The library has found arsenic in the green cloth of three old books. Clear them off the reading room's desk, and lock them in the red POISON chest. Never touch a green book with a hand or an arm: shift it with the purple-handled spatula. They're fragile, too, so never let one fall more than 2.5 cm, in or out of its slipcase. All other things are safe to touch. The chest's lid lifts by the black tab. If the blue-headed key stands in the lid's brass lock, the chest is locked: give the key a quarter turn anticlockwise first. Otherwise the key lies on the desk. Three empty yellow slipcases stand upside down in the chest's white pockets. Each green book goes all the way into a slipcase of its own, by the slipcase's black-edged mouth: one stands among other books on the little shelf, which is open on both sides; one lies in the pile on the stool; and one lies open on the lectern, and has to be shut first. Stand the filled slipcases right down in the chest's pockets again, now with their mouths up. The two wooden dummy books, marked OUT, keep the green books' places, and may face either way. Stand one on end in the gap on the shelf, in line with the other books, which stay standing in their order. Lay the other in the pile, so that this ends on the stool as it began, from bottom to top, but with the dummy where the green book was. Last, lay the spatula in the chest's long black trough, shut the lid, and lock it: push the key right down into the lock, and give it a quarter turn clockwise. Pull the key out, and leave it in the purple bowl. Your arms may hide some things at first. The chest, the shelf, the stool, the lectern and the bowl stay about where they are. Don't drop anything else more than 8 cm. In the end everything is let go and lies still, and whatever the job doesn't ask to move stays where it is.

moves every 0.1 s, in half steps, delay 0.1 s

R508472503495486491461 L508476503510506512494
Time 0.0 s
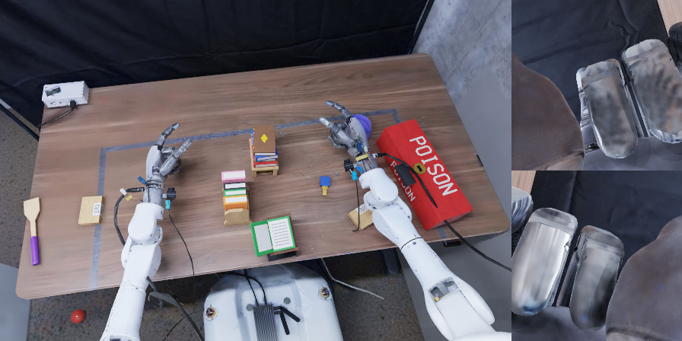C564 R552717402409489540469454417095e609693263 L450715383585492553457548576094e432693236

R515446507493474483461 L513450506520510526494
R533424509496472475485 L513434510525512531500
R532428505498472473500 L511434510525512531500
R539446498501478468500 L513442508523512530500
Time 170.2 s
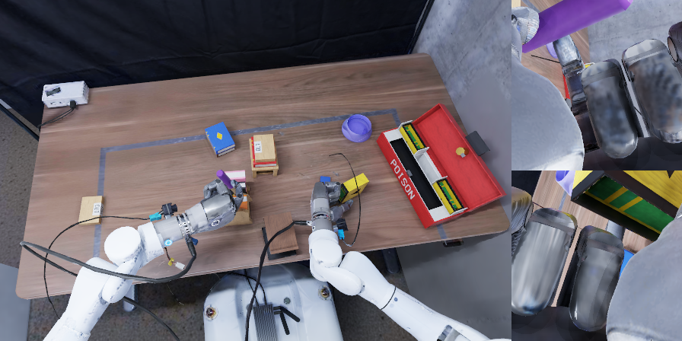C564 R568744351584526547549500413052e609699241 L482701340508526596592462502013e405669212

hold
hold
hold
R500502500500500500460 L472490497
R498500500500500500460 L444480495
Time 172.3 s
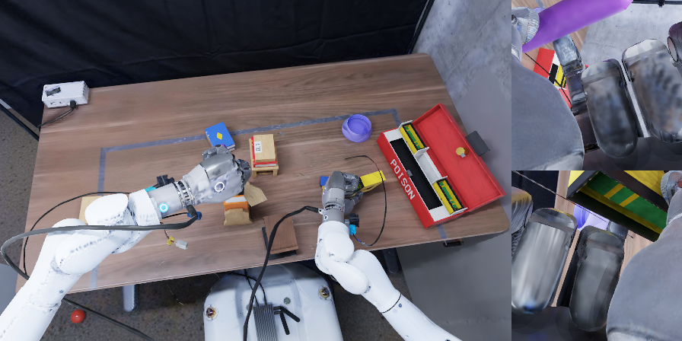C564 R576734351586537535531515406027e604701233 L489673339503558582585456528013e399657226

R532486505510518516490e466508472 L570506507481494491490
R532484503512518516490 L571514501479494491490
R534486506510518516490 L571516501482494489490
R532486505510516516490 L568524503482492489490
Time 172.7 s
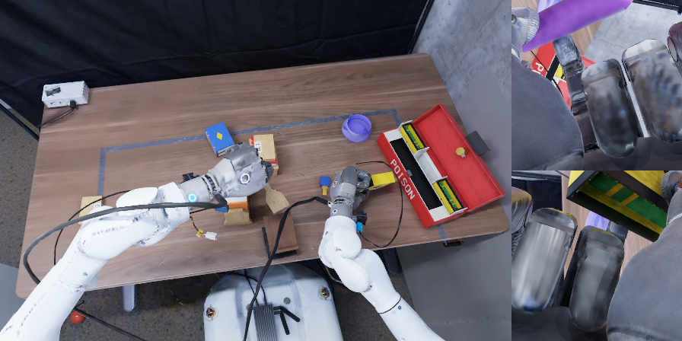C564 R582731352585545527518524405027e600702230 L501677339502569572581456539013e403663237

R531484507510518516490 L573532500478492488490
R520490503507510509490e474506486 L549516500487496492490
R519490505507510509490e470506485 L544520501489496492490
R526488504508514511490 L548534504483490493490
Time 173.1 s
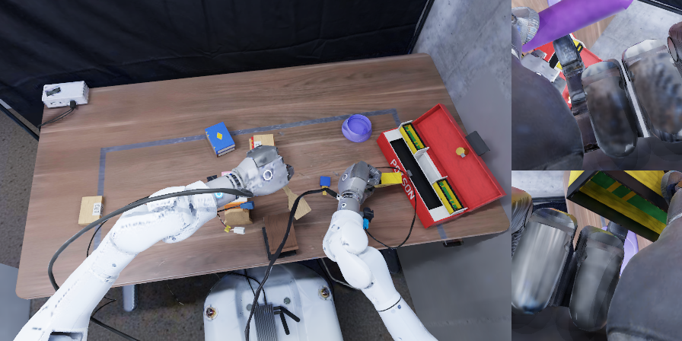C564 R586729353582552522506531405027e597703228 L512682339503577564576457548013e410670244

R531484507510518516490 L561548500479490491490
R522490504507512509490 L547528500487496492490
R521488506507510509490 L542532501487496492490
R523486508508512513490 L546542504483492493490
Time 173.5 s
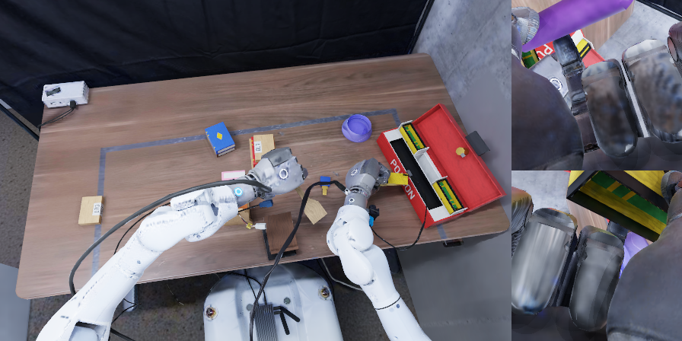C564 R590727354579559517494536407027e593703227 L521690340504584555571459557013e418678248

R529482509512516516490 L557552499479490491490
R521484508509512510490e472504495 L543536497487494494490
R521488508507510509490e470504497 L541538499487494494490
R523486508508514513490 L546546502483492491490
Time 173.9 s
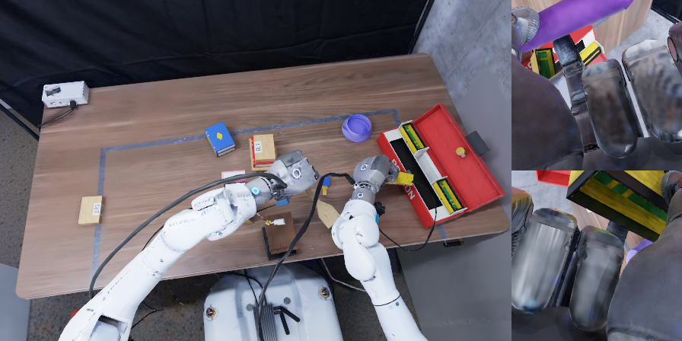C564 R593725355574566515482539410027e589704228 L530698340505589546566463565013e425683249

R531482509512516516490 L555558499481490491490
R521486508509510510490 L541540499487494494490
R523488508507510509490 L541540497487494492490
R523486508508514513490 L544546503485490491490
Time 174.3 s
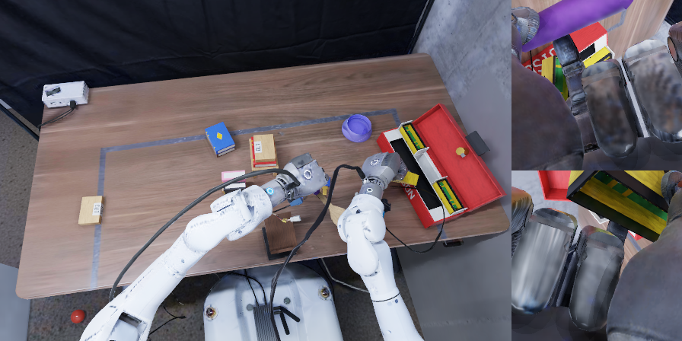C564 R597723357569572513472542414027e586704228 L537706340507592538561466571013e432688250

R529482509512516516490 L555560499481490491490
R521488508508510511490 L541540497487494494490
R523488508507510509490 L539540498487494494490
R527484508508514513490 L544546503485490491490
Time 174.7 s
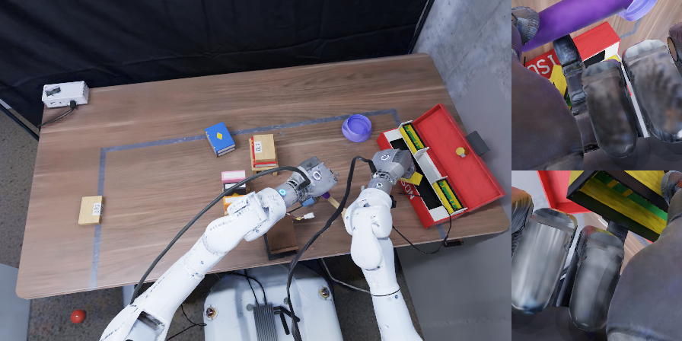C564 R600721358561578512460543419027e583704230 L546716341510595529554471579013e440692250

R531482509510516516490 L555560499482490489490
R523488506508510511490 L541540497487494492490
R523488506508510511490 L541540499487492494490
R527488507508514513490 L546544505485490491490
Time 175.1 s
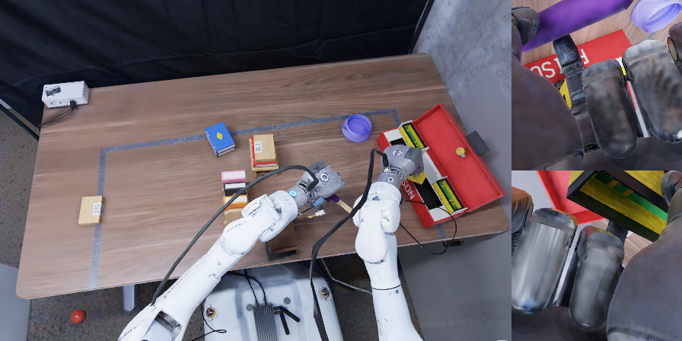C564 R604719360553584511449542425027e580705233 L554724341513597521548476584013e448695249

R533484509510516516490 L557556499482490489490
R523488508507510509490 L541538499487492492490
R525490506506510511490 L542536501487492492490
R527490507508512515490 L552542504484488489490
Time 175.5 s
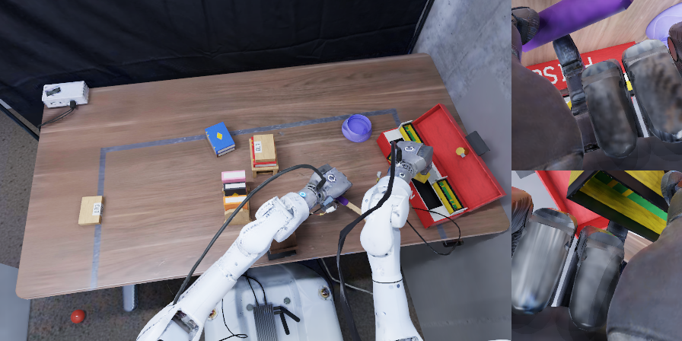C564 R607717362545589512439540431027e578705236 L562732342518598512541481589013e457697249

R535486508509516518490 L560554504480488489490
R528488505507512509490 L545534497487492492490
R530490505506512511490 L542532501489492490490
R535492508509514518490 L552540506486488488490
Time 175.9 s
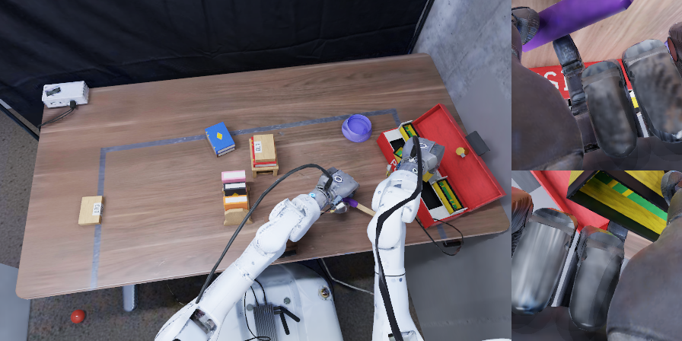C564 R612715363536592513430536438027e576704240 L571740343525597505533487593013e466697250

R539488508509516518490 L548544504484490489490
R545488509509518520490e503498531 L540540501487494492490
R551490510510520526490e506496535 L530542503491494494490
R563486512512522528490 L516548501494496497490
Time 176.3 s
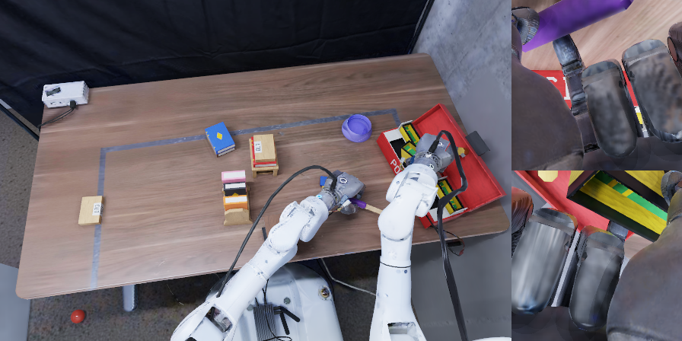C564 R617714365523596516420528447027e575704244 L578748344530595498528493596013e473696250

R567488511514522529490 L508546499
R565492509510522526490 L500528498
R560498504507518521490 L500512500
R548498504507514517490e510494526 L500502500
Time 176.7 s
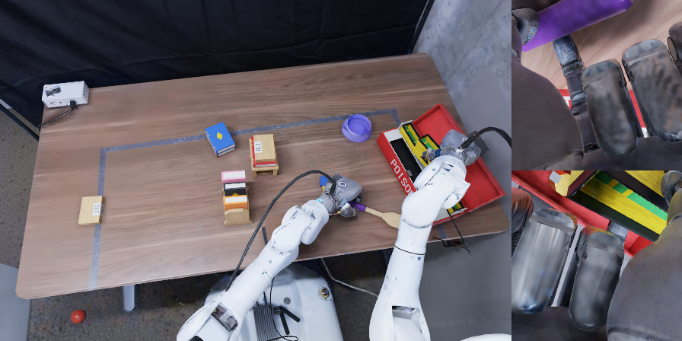C564 R628712369503598522409512461027e576703252 L580754344531595497526494596013e475696251

R533502497503510509490
R525508496501508504490
R520514499501506504490
R521516497501506504490
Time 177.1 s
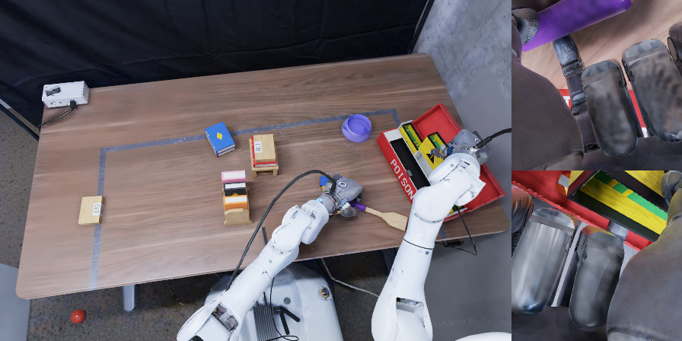C564 R633713369498597524406507466027e578702256 L580754344531595497526494596013e475696251

R519516497499504504490
R519514497499504504490
R519514497501506504490
R521512495502506502490
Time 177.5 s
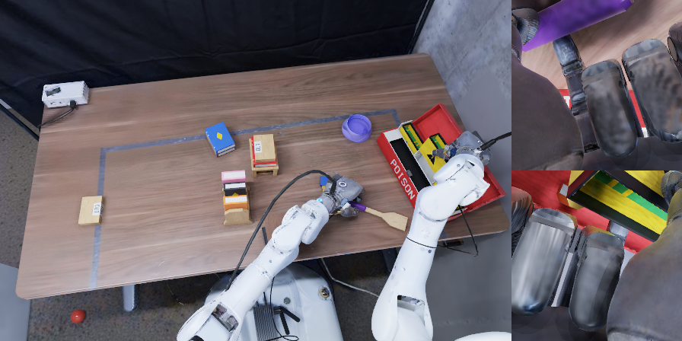C564 R634715370494597525406503467027e578702256 L580754344531595497526494596013e475696251

R515510494e509502495
R509508495e509502495
R507506495
R505506495
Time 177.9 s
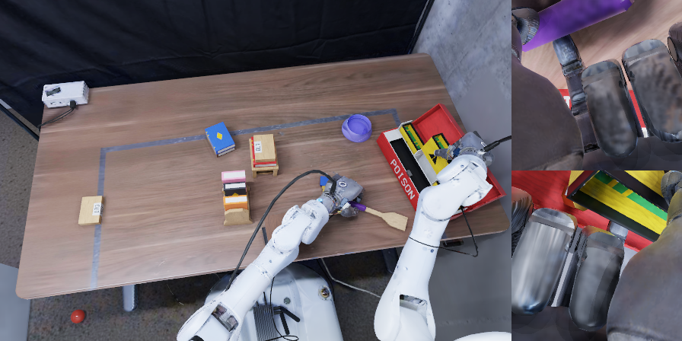C564 R636716370493596526405502469027e579702256 L580754344531595497526494596013e475696251

R507504493
R507506493
R505504495
R503502496
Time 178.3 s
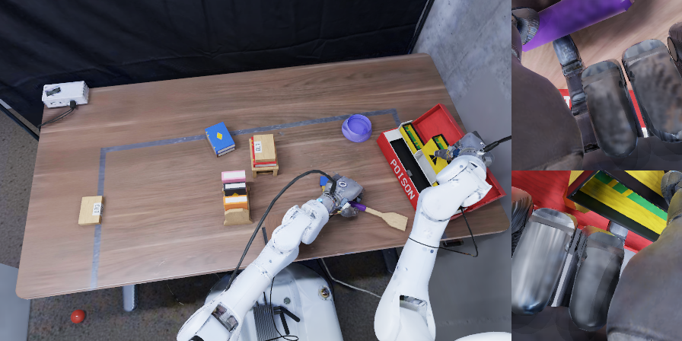C564 R636716369494596526405502469027e579702256 L580754344531595497526494596013e475696251

hold
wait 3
R500504502498500502490
R499508504495500503490
R499512504
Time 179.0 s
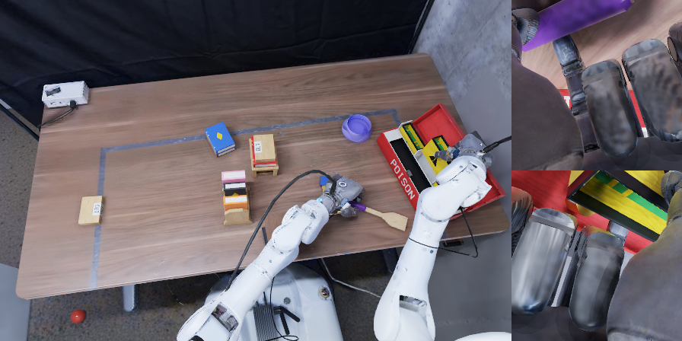C564 R636717369494597525405502469027e579702256 L580754344531595497526494596013e475696251

R502512502
R500514502
R498518500
R498518500
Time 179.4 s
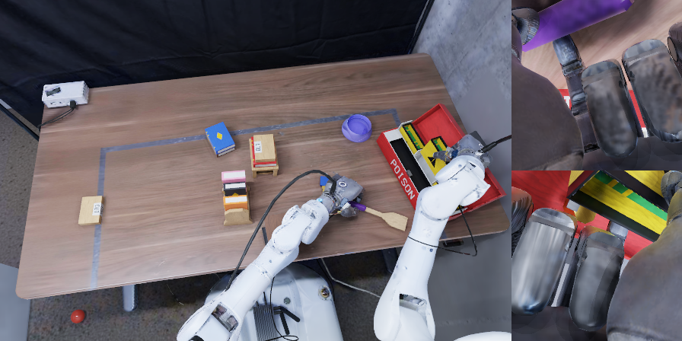C564 R636720369493597524405501469027e579702256 L580754344531595497526494596013e475696251

R500518500
R500518500
R498518498
R498520498
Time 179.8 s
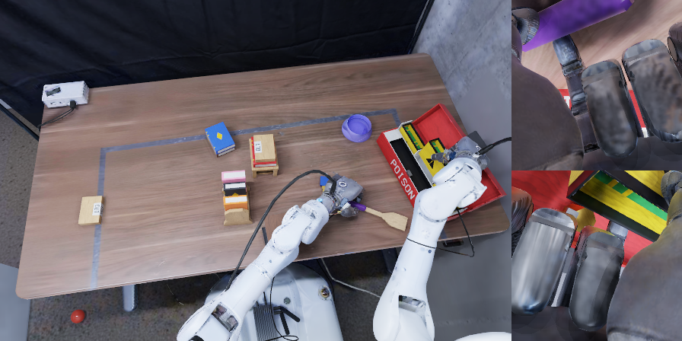C564 R637723369493597524405501469027e579702255 L580754344531595497526494596013e475696251

R498520500e511502492
R498518500e515502492
R500512500
R498506502
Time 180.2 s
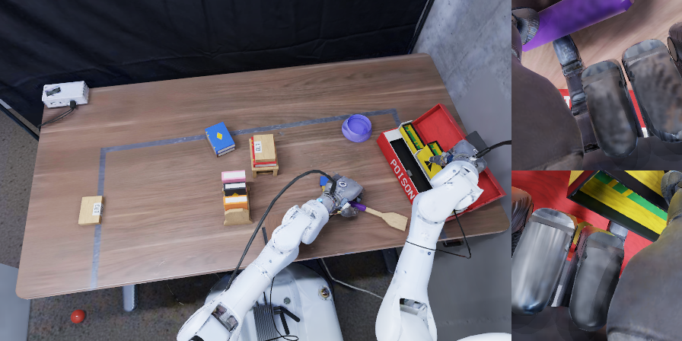C564 R636726369493597524405501470027e580702254 L580754344531595497526494596013e475696251

hold
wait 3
R500502500
R500504500
R500506500
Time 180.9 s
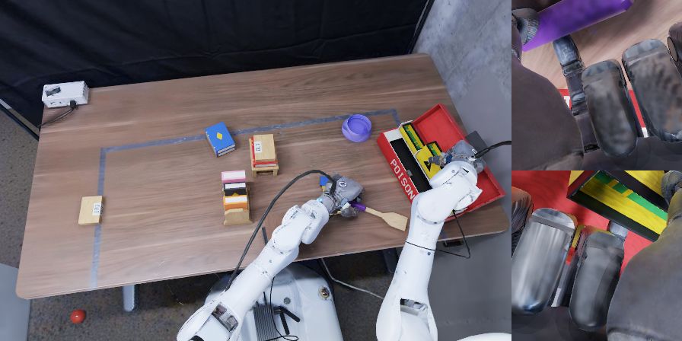C564 R636726369493597524405501469027e580703254 L580754344531595497526494596013e475696251

R500508500
R500508500
R498508498
R498508498
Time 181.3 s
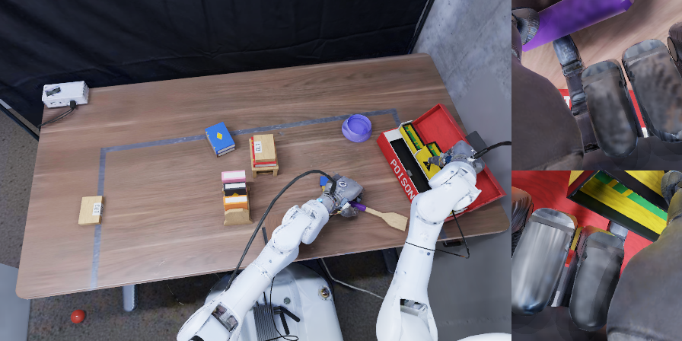C564 R637727370493597524405501469027e580703254 L580754344531595497526494596013e475696251

R498510498
R498512500e509502495
R498516500e509502493
R500518500
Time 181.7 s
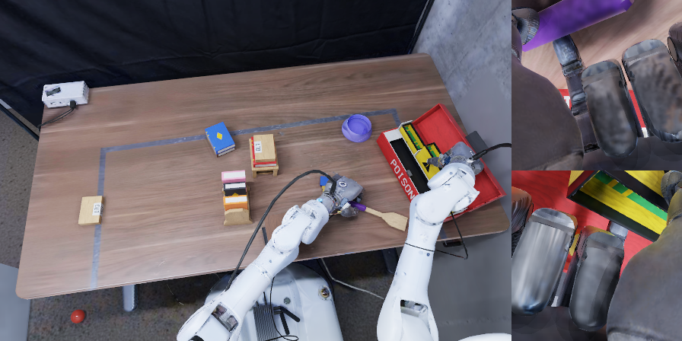C564 R636729370493597524405501470027e581703253 L580754344531595497526494596013e475696251

R500518498
R500514498
R500514498
R498516498
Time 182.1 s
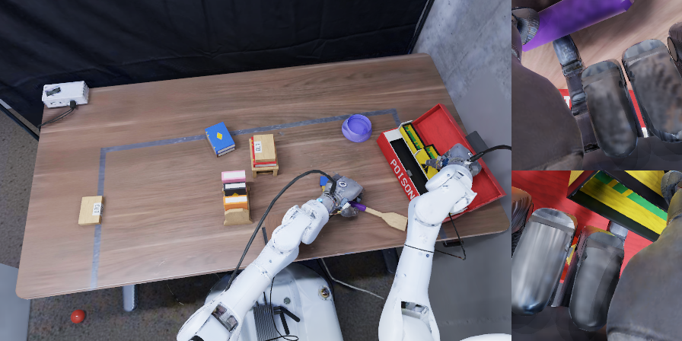C564 R637731370493597524405501469027e581703252 L580754344531595497526494596013e475696251

R498518498
R498518498
R500518498
R500520498
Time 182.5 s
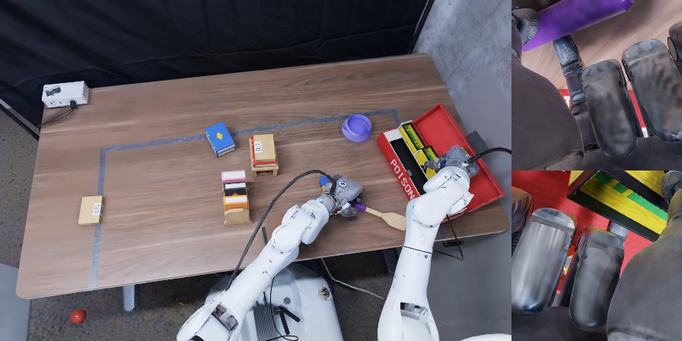C564 R636734370493597524405501469027e581703251 L580754344531595497526494596013e475696251

R500520498
R498518498
R498518498e509502493
R498518498e509502493
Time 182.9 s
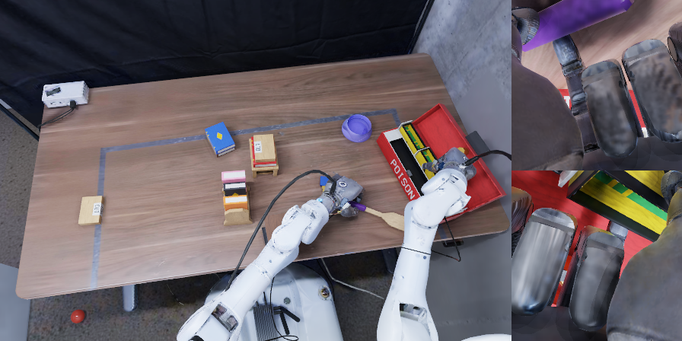C564 R637737370493597524405501470027e580703251 L580754344531595497526494596013e475696251

R500518498
R498518500
R498518500
R498518498
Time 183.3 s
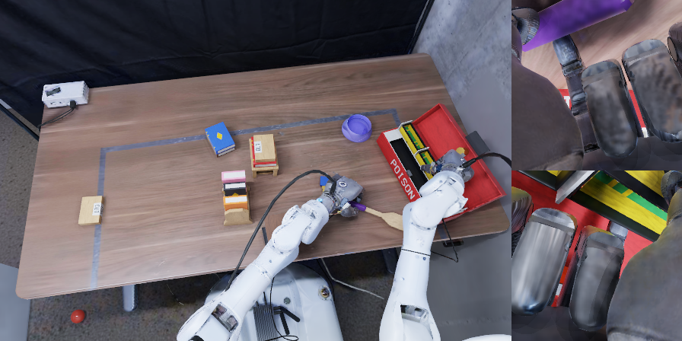C564 R637740370493597524405501469027e581703250 L580754344531595497526494596013e475696251

R498514498
R500500500500500500490
hold
hold
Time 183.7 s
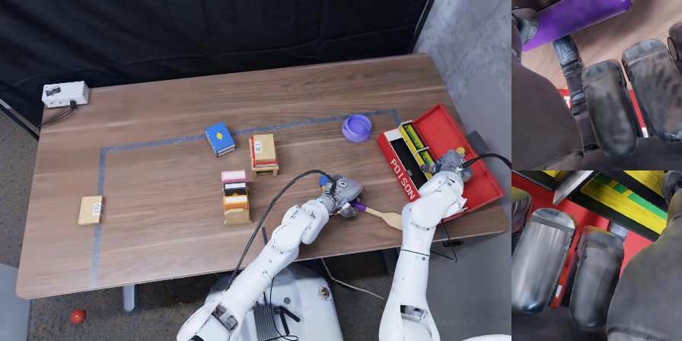C564 R637740370494597525405502470027e581703250 L580754344531595497526494596013e475696251

hold
R500502500500500500523 L500500500500500500540
R500502500500500500523 L500500500500500500540
R500502500500500500518 L500500500500500500540
L504496499502500500539
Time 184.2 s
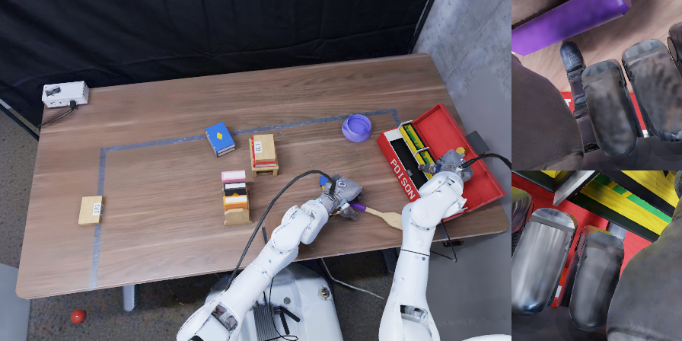C564 R637740370494597525405502469044e581703250 L579755344531595497526495596053e475696251

L504496499502500500530
L504496499500500498513
L502496500
hold
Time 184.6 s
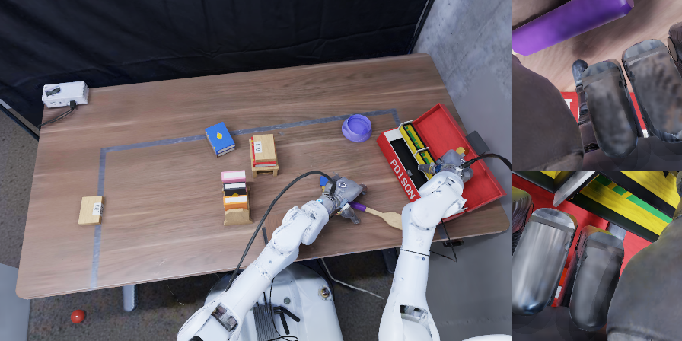C564 R637740370494597525405502470044e581703250 L580755344531595497526494596081e475696251

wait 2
R500496500 L500492502
R500490500 L500488502
R498472500 L498468500
R498456500 L494454499
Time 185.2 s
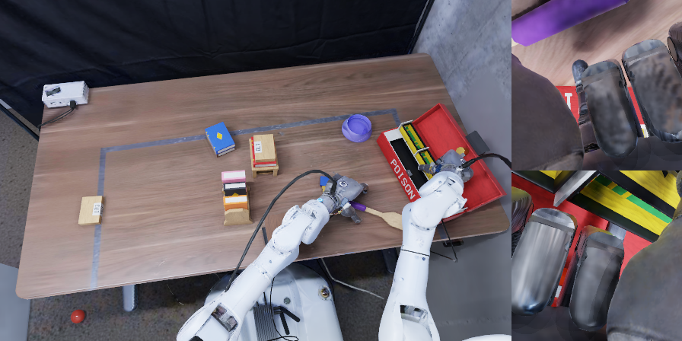C564 R636740370493597524405501470044e581703250 L580753344531595497527494596081e475696251

R486450498500494498500 L477442502500494500500
R473452493500488498500 L459440501498490502500
R473466492500488498500 L462456498498490502500
R466482484500484498500 L456462497498490500500
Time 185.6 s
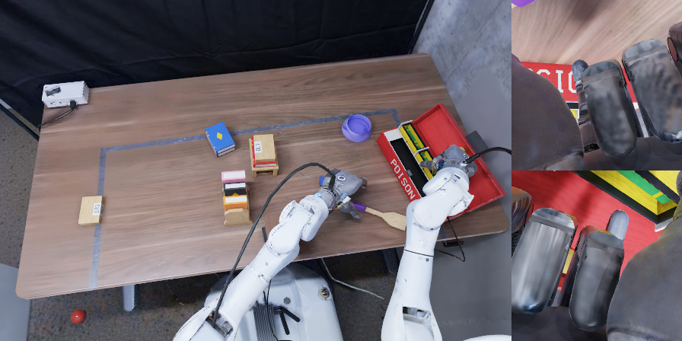C564 R632730369492597524407502464044e583704248 L575740344531595498522495597081e472698247

R453494478498480500500 L444466495498488500500
R444498473496478499500 L434462497498484502500
R462498482498484498500 L454476495498488502500
R462504484498484498500e516502462 L457476493498490500500
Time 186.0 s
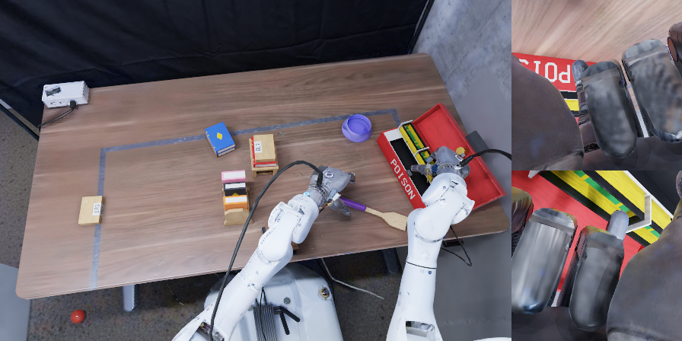C564 R623729365490597522412501452044e584704241 L565733343530595499514497599081e468700242

R451510478498480498500 L444472493496486501500
R439514474498474498500 L432464497498482502500
R459512479498482498500 L454474496498490500500
R463514480498484498500 L452478494498490500500
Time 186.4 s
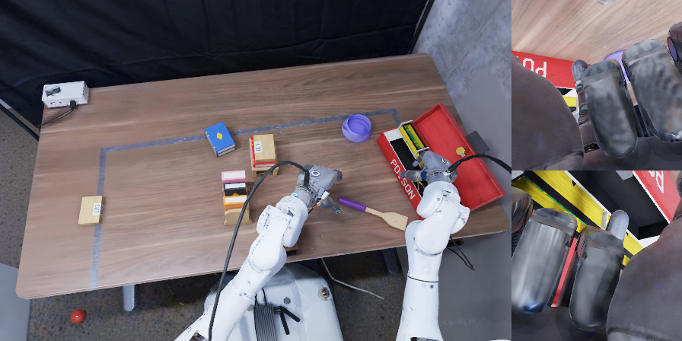C564 R615731362488597520419502442044e586704234 L556728343530595500506498600081e465702238

R451518480498480498500 L440476494498486502500
R439524474496476497500 L430468495498482502500
R459518479496482499500 L452480494498488502500
R459518479498482500500 L452480494498488502500
